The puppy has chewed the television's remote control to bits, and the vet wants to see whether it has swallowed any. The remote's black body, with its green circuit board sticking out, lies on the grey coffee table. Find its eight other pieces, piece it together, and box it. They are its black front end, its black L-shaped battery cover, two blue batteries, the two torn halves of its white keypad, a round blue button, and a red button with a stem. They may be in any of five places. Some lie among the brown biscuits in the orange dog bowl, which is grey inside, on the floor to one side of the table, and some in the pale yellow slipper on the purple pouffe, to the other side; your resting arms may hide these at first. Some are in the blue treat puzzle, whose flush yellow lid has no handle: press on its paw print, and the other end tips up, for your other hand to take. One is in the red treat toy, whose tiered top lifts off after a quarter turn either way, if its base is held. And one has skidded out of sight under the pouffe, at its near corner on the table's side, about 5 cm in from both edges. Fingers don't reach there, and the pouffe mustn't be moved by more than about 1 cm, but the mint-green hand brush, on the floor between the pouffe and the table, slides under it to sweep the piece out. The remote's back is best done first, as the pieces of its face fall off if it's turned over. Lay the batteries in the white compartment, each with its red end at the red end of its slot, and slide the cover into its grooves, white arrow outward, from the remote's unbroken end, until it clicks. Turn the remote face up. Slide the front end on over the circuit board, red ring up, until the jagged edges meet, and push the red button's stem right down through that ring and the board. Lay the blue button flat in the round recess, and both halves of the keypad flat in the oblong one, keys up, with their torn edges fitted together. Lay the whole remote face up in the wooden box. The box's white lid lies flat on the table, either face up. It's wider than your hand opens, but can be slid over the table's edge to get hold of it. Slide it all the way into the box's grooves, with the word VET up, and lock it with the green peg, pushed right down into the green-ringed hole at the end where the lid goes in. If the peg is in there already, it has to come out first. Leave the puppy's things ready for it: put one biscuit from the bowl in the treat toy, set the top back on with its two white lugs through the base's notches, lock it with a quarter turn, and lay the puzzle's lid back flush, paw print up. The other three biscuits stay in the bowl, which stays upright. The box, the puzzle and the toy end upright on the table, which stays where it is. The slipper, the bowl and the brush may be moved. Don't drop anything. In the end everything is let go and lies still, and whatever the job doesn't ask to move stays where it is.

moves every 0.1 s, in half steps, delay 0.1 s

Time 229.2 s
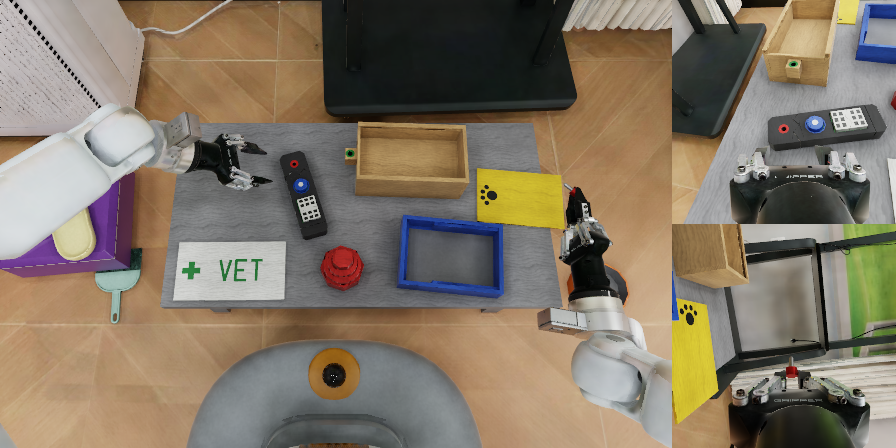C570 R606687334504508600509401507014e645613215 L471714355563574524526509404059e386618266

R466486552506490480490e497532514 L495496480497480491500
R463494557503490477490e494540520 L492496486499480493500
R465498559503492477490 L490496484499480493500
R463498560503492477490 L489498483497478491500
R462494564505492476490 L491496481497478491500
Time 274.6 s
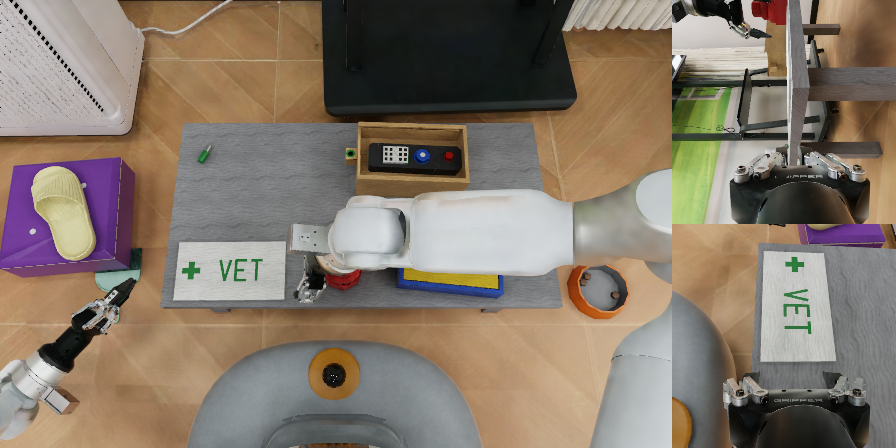C570 R484721303459591505500494600080e596615288 L406730301564501577501600499015e372644217

R495508521495500491500
R497508520495500491500e450460520 Le499504482
R495508518495500491500e446450521 Le500504480
R501502521 L497498503
R501500516
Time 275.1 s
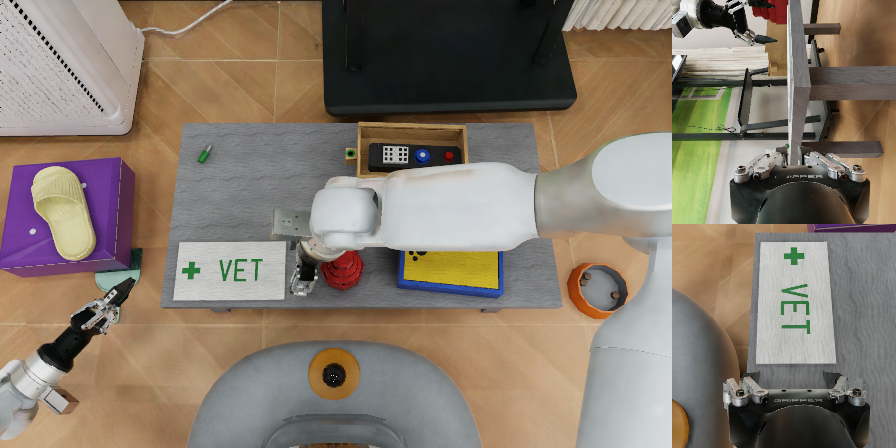C570 R483724305466594499499501600080e585607293 L406730301564501577501600499015e372644215

R500498508
R500498506
R500498506
R498498507
R500498506
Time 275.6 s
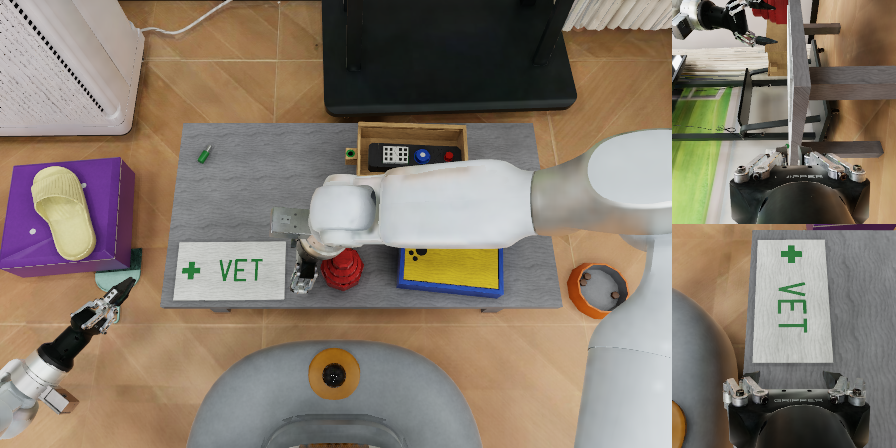C570 R483724306466594499499501600080e584606293 L406730301564501577500600499015e372644215

R501498504
hold
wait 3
R500520500
R501540501
R501544499
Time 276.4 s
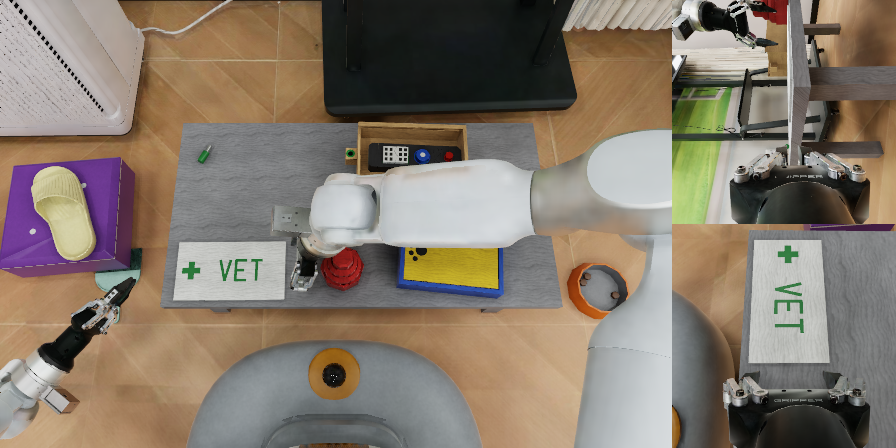C570 R483725307466594500499500600080e583606293 L406730301564501577501600499015e372644214

R500534497e470486509
R487518498e460472510
R487506504
R479502504
R473502501
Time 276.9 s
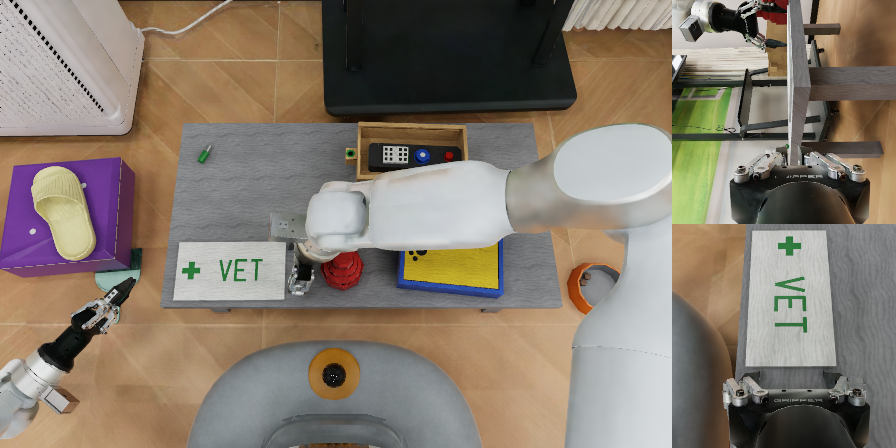C570 R481731307466594499499500600080e576605295 L406730301564501577501600499015e372644214

R460502499e456492509
R452502496e447490509
R455502499
R462502500
R466502499
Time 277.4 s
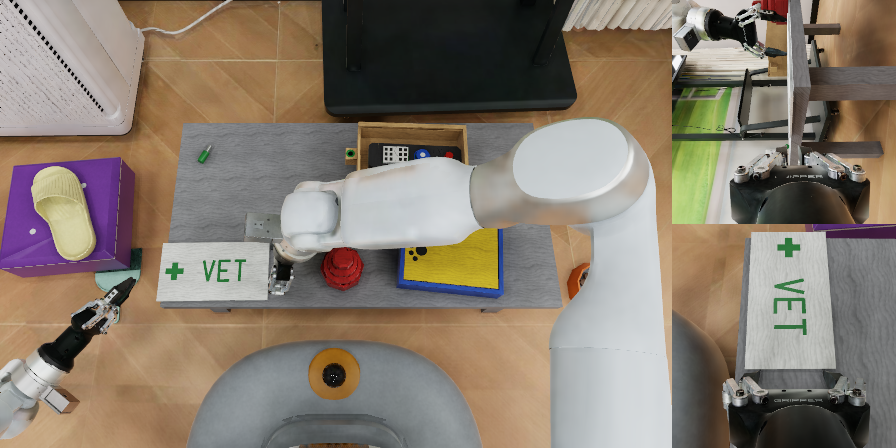C570 R471731307466594500499500600080e567605297 L406730301564501577501600499015e372644214

R479502498
R483502497
R483502497e479494501
R480500497e476494501
R484502498
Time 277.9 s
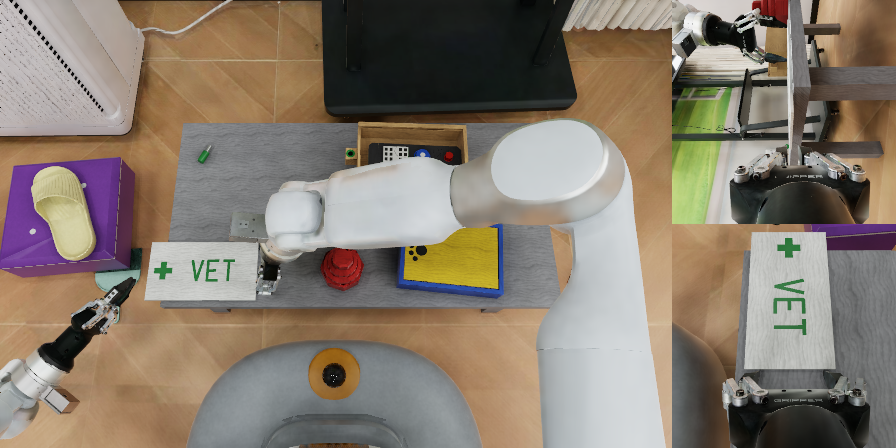C570 R466731307466594499499500600080e562605297 L406730301564501577501600499015e372644214

R484502501
R483502500
R486500497
R493500496
R496502496
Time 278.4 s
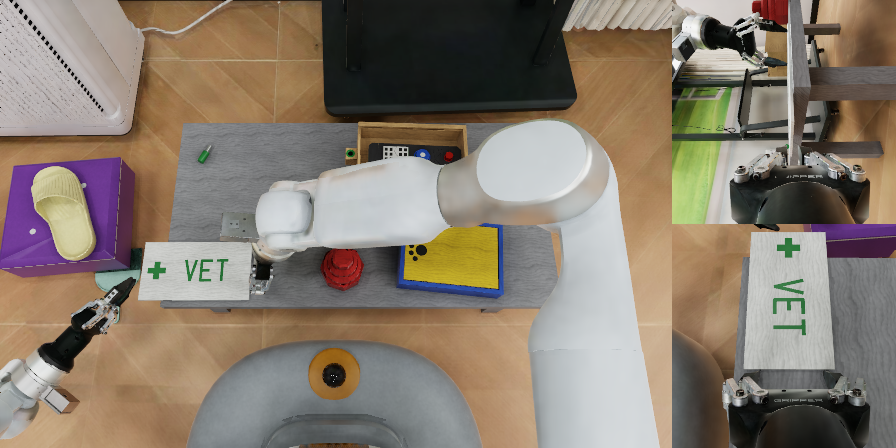C570 R463731307466594500499500600081e560605297 L406730301564501577501600499015e372645215

R497502497
R497502497
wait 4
R509472497 L508500512
R517444498 L515500522
R518430508 L518496530
R510456507 L508494520
R504482504 L514494523
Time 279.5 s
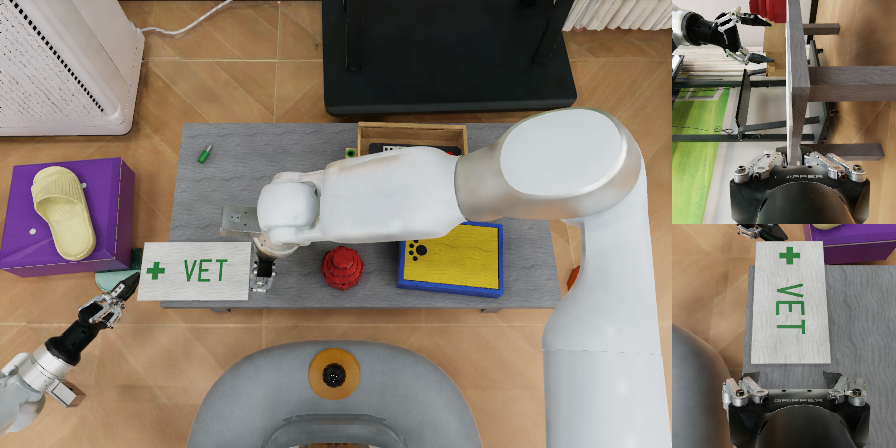C570 R465723307466594499499500600081e563600297 L409730304564501577500600498015e373645215

R503496500e492478497 L519496529e503508494
R503496503e489476497 L516492526e503508492
R503496506 L511494520
R501498504 L511500517
L514498517
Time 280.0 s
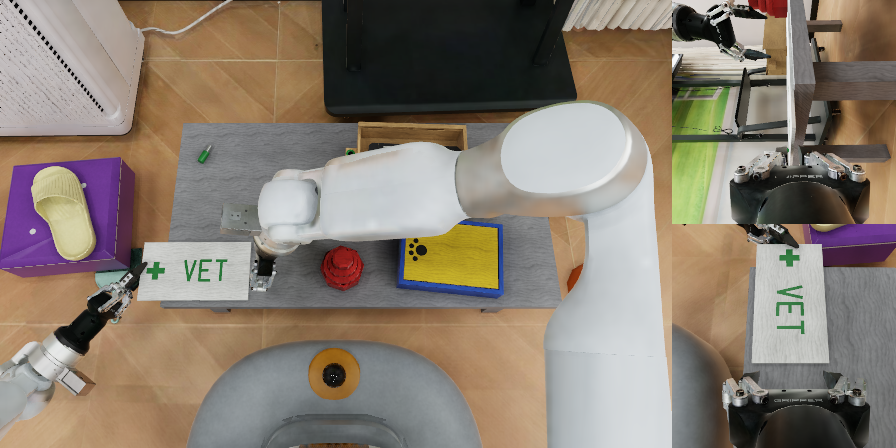C570 R465721307466594499499500600081e562596296 L412730309564501577500600498015e373646215

L511496517
L505496511501500501485
Re493488498 L501496507501500501485
Re494490500 L496496504500500500492
L496500501
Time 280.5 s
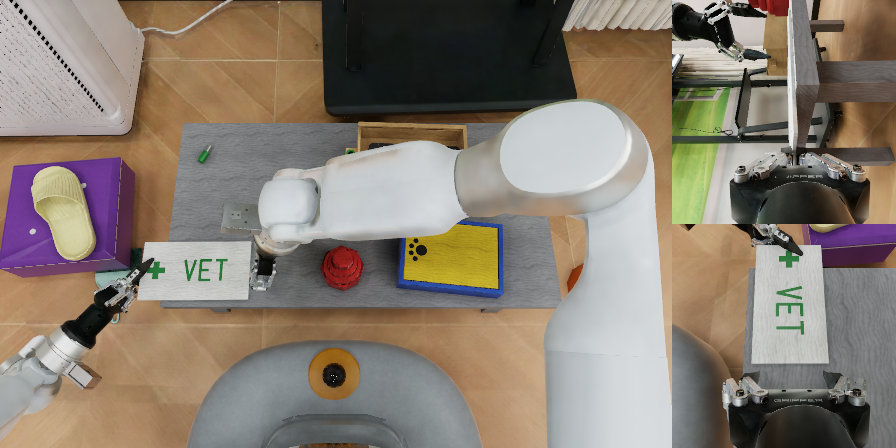C570 R465721307466594499499500600081e562595296 L415730312564501577501600498004e374647215

L496500501
L496500501
L497494500
L497488500
L500482500e495492486
L503482500e496494484
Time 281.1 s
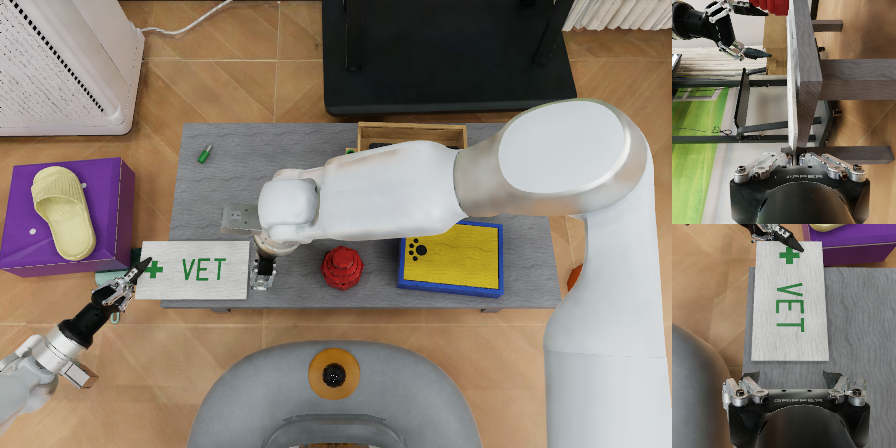C570 R466721307466594499499500600081e561595296 L414729312564502577500600498004e373646215

L501486501
L500494500
L501498499
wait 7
R524492519500500503500 L515478516
R544484538 L529458533
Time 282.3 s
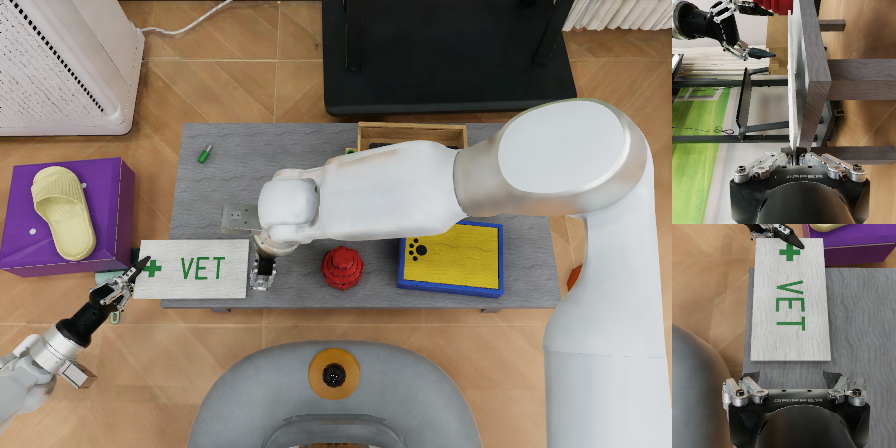C570 R466721307466594499498500600081e562595296 L414727312564502577500600498004e372644213

R560482554501502504500 L533442543
R552480552 L536442543
R554482551 L537444545
R551482551501502504500 L538442546503502500496
R537488539e534496492 L526456533
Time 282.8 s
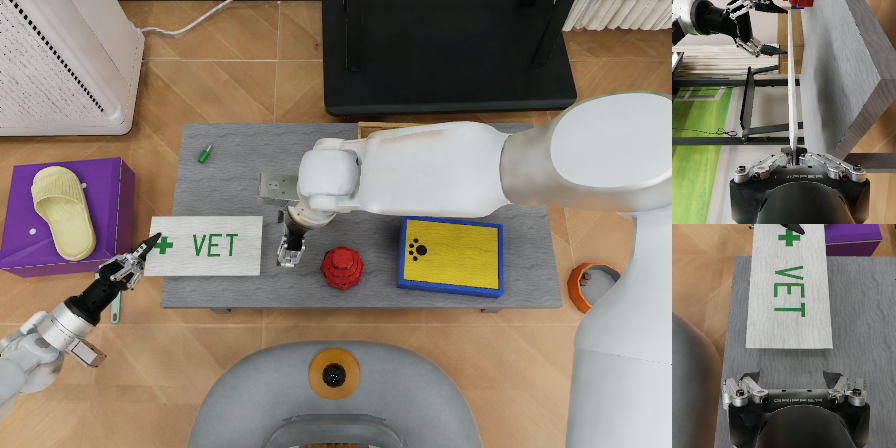C570 R478716317463593499498501600081e572590294 L423715322565502576500600497004e370638214

R543488539 L525462535
R546482542500500503500 L532466542
R557480557 L538456549
R559482557501502504500 L537468548
R557480554e544504488 L537480548501502499496
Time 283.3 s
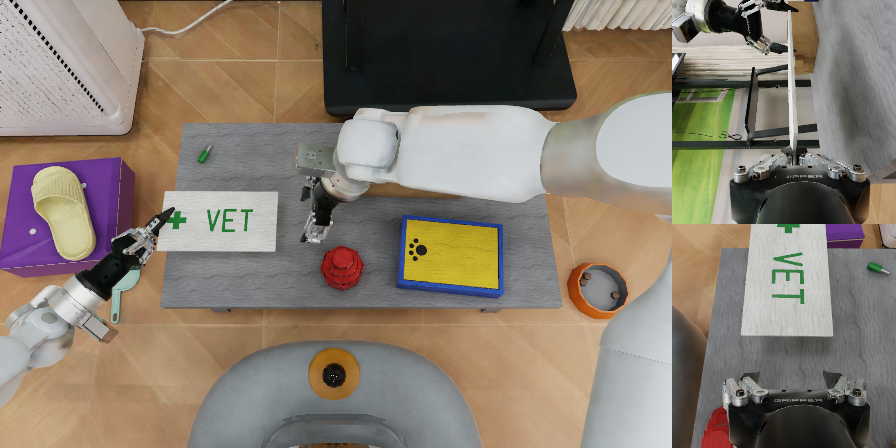C570 R489713327460592499498501600081e580588292 L431707331565502576500600498004e369637216

R560482554501504504500e544506488 L538486546
R552480552500504506500 L541490552
R558484552 L544494558
R558482555503502503500 L545494559
R558480555e530510491 L538496558501500501496e524542522
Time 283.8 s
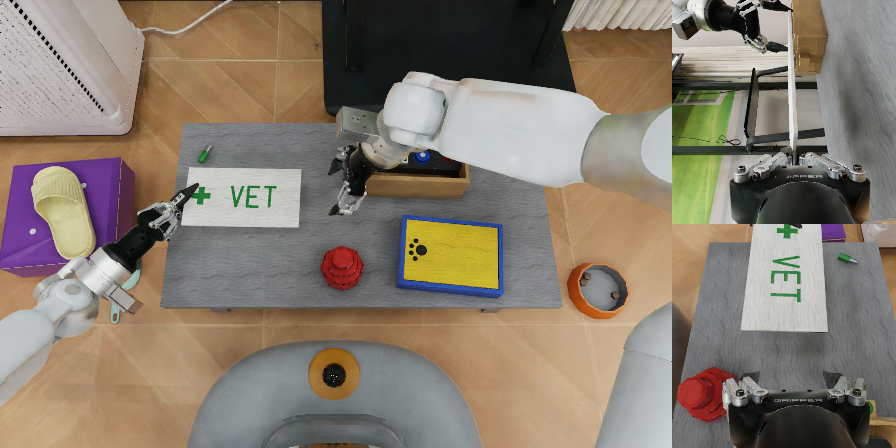C570 R502708339456590499498501600081e588588289 L442706343566502575500600498004e373643221

R560480554500502503500 L537498556e526542522
R551480554500502506500 L536498552
R555484552 L541506552
R557486551500502503500 L544510558501502499496
R553488547501502504500 L541512558
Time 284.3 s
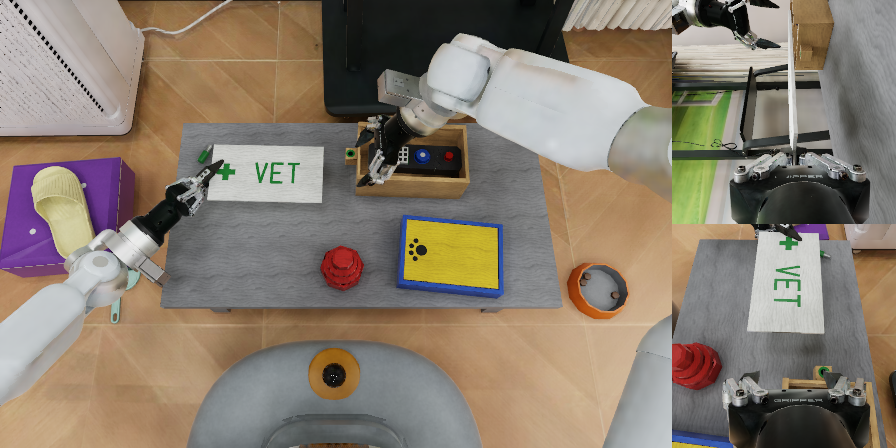C570 R515702351453588499498500600081e592590288 L452707356567501575500600498004e379653228

R542494535 L526510542
R536496526 L520510530
R532494525499502501500 L521512527
R530494526e508518500 L523510525
R525496520 L518508522
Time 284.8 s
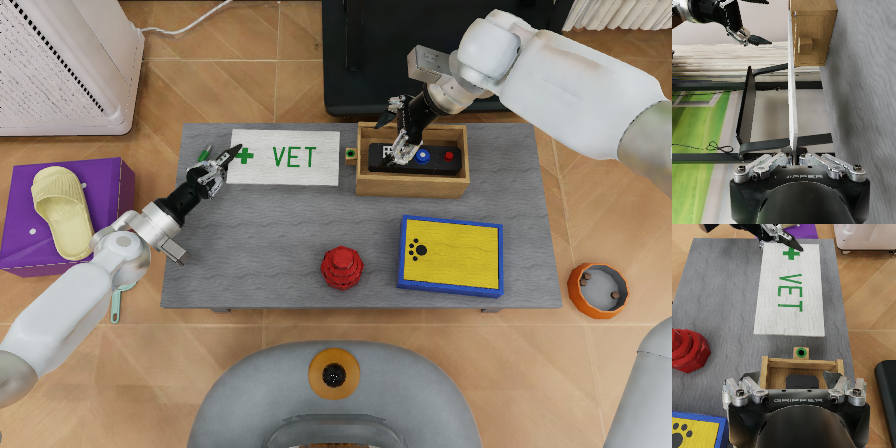C570 R524700359451587499499500600081e594592288 L459709365567501574501600498004e386659235

R518496516 L514506517
R515498513 L511506514
R514498512501500501500 L510506513
R512498510 L510506513
R515498510 L511504512
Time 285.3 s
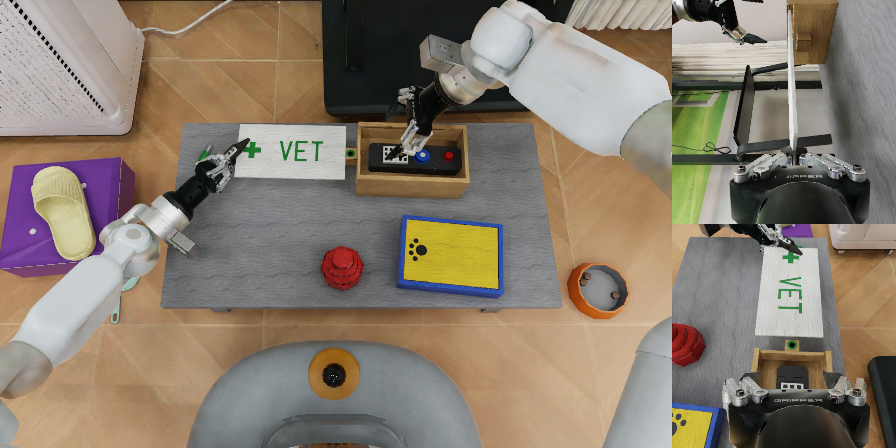C570 R527698362451587500499500600081e594593288 L462710369567501574501600498004e389661238

R515500510 L511504512
R510500507 L507504507
R504502502 L503502503
hold
hold
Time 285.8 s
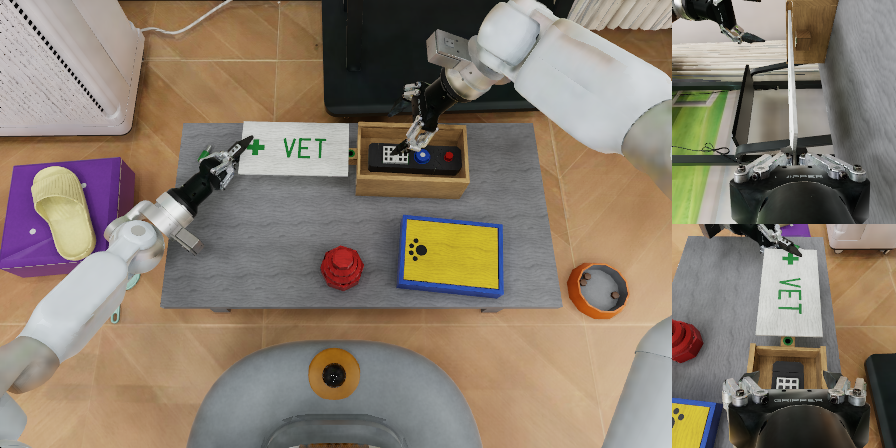C570 R529698364451587500499499600081e594594288 L464711370567501574501600498004e390662240

hold
L508500500
L517496500500502503496
L521492499
L524490499
L518496499
L513498499
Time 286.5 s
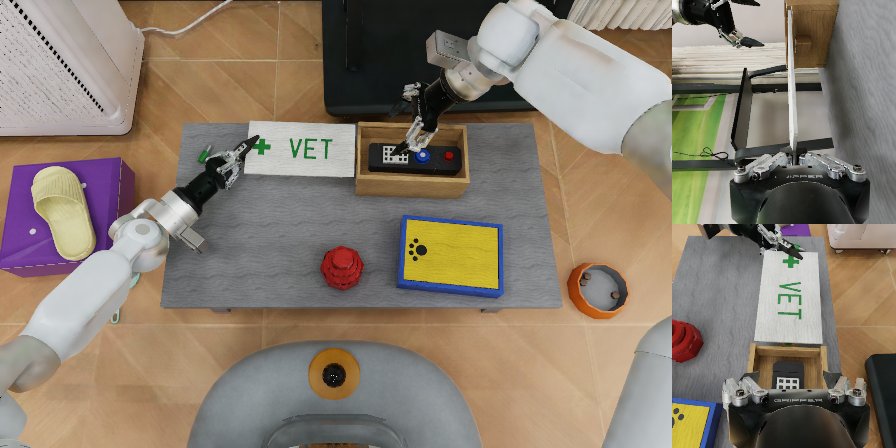C570 R529698364451587500499499600081e594594288 L467710370567502574499600498004e390662240

L507502499
L506504500
L507504499
L506504500
L504504499
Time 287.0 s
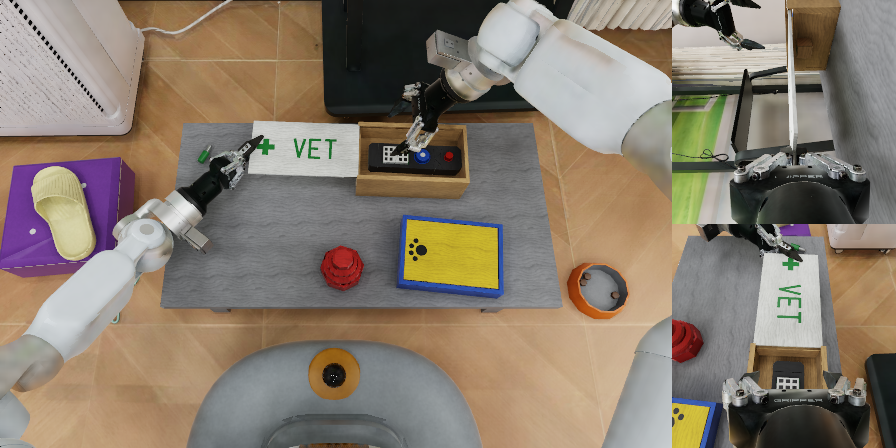C570 R529698364451587500499500600081e595594288 L469710370568501574500600498004e391662240

L504506499
L504506499
L504506499
L504506499
L504506499
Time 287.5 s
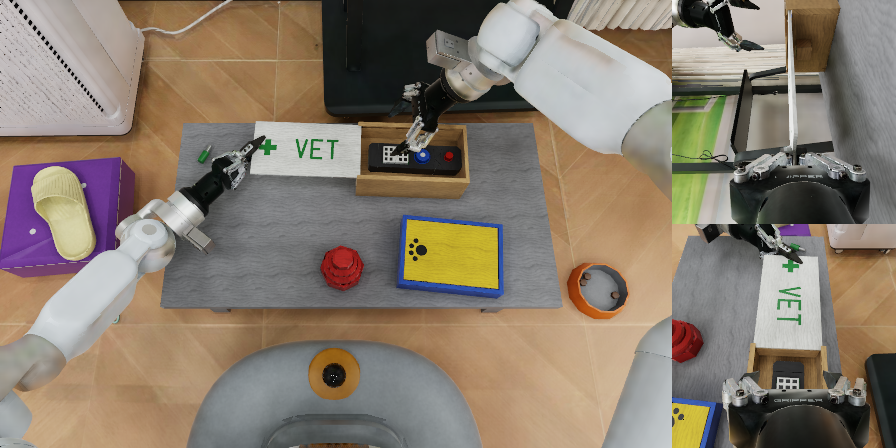C570 R529698364451587500499500600081e595594288 L470710370568501574500600498004e392663240

L508504500
L511500500
L510500499
L506502497
hold
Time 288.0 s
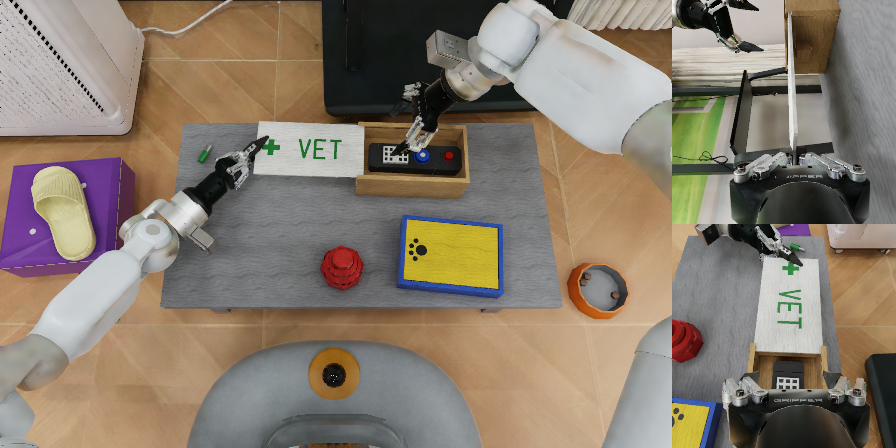C570 R529698364451587500499500600081e595594288 L471711370567502574499600498004e392663241

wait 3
L531502498
L561500497
L560500496
L558500494
L562502496
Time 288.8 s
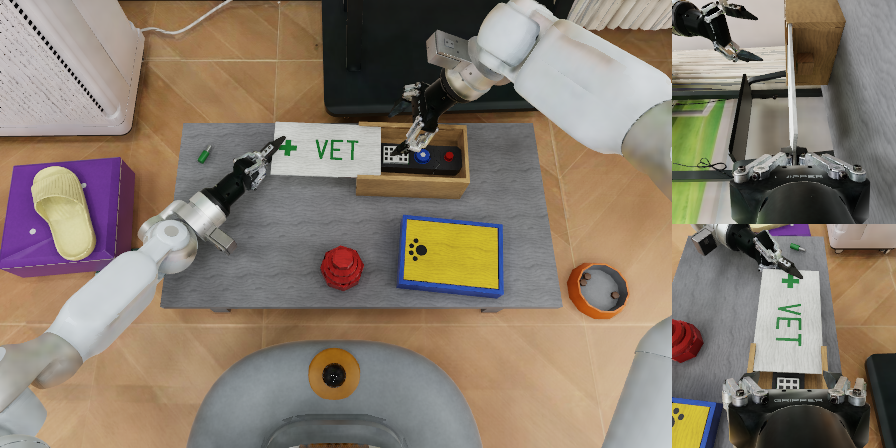C570 R529698364451587500499500600081e595594288 L481711370567501574499600499004e395666242

L558500494
L552500494
L552500497
L558500494
L533500497
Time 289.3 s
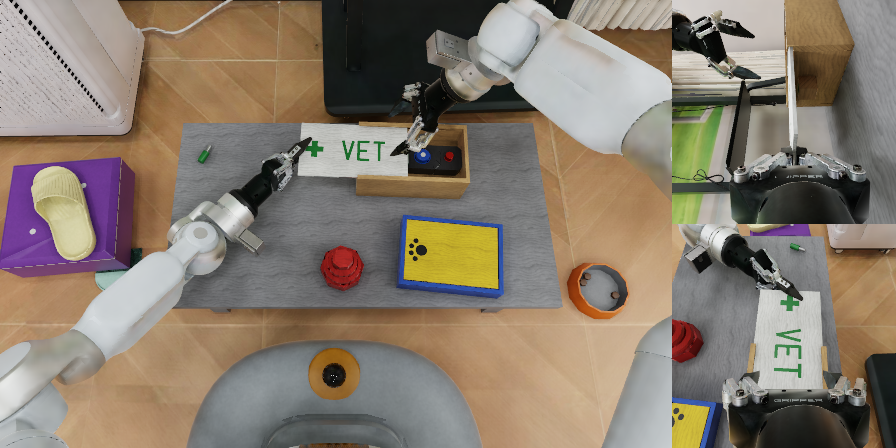C570 R529698364451587500499500600081e595594288 L494711369567502574500600498004e400669244

L526500498
L527500499
L531500498
L524500499
L518500499
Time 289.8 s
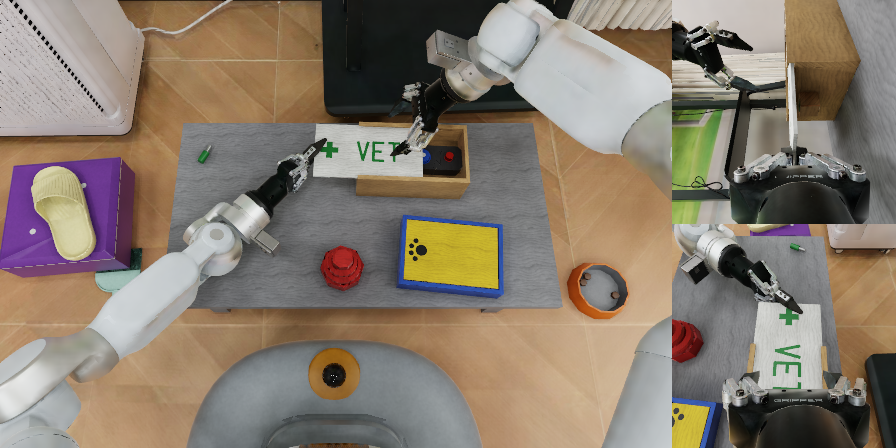C570 R529698364451587500499500600081e595594288 L501711369567501574500600498004e403671245

L517500500
L517500500
L518500499
L514500500
L508500500500502500514
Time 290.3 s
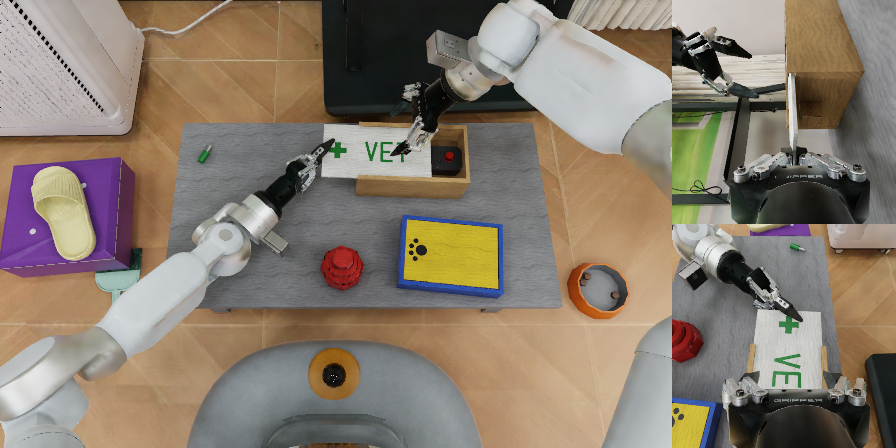C570 R529698364451587500499500600081e595594288 L505711369567501574500600498004e405672246

L503500500500502500512e504506496
L500498500500500500510e503506494
L497500503
hold
hold
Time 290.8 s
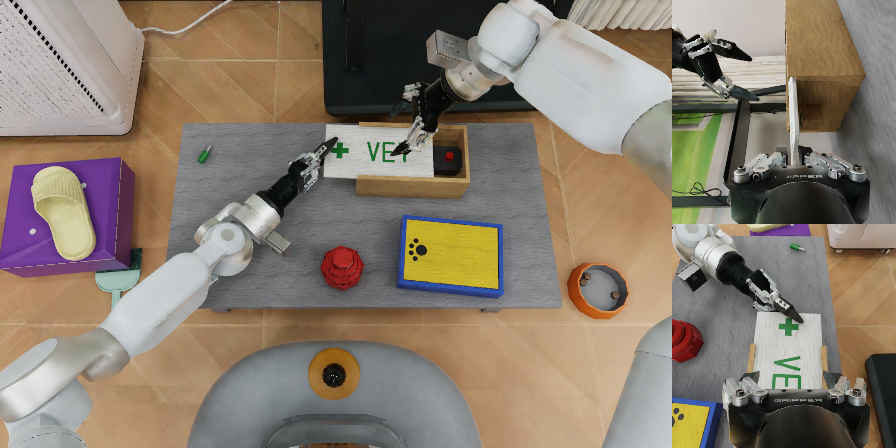C570 R529698364451587500499500600081e595594288 L506711369568501574500600498015e405672245

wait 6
L472500488
L444500476
L427502473
L433502479490496490500
L435502484482494481500
